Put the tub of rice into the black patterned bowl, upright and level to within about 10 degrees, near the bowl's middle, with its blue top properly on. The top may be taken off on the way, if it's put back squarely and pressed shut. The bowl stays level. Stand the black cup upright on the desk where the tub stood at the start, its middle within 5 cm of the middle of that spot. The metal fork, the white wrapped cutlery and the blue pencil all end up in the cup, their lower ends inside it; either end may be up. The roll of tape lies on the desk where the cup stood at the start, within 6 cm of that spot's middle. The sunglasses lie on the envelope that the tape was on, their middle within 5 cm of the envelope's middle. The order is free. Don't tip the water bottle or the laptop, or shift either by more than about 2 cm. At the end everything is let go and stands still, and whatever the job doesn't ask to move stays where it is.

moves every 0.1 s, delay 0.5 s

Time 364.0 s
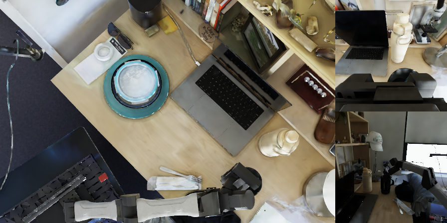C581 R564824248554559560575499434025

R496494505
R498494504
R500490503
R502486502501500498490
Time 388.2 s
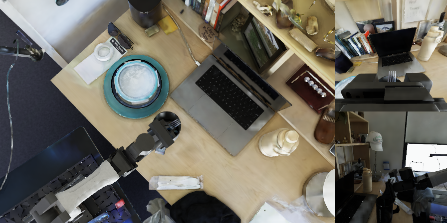C581 R505813288571538559561509421019

R499508498
R499507499
R499503500
hold
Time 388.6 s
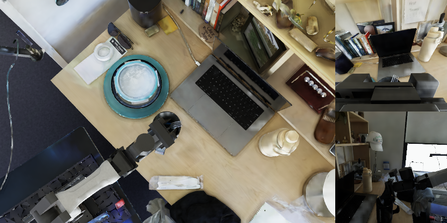C581 R506813289572536560561510421034

hold
hold
hold
R499494499
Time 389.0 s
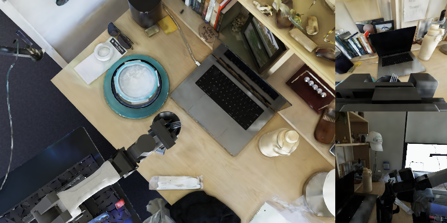C581 R506814288571538560561511421033

R499488499
R498471498
R497453497
R497440493501501500500
R495437488500502501500
R493459470497505508509
R492483455493507515509
R490512437489510524516
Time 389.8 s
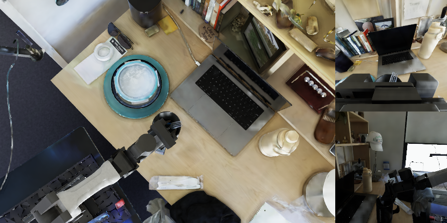C581 R505814288570540559560511421033

R488529427486511530509
R485537426485512534516
R485540430484512535509
R485548439484512538510
